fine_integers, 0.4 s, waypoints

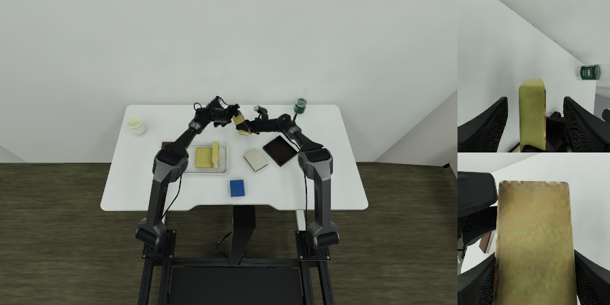R 509 -33 103, 27 78 -56, 32 -62 -72, 66. L 549 10 142, 51 -53 -68, 20 -69 69, 59. Camera -161 32 1033, 50 0 -87, 1 -100 1
50905,-3255,10349,-21981,-2121,-4888,6606,54895,1017,14185,23291,5027,5517,5868

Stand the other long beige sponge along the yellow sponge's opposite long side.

50906,-3255,10366,-21980,-2108,-4884,2601,55898,-98,12331,23436,5043,5432,5870
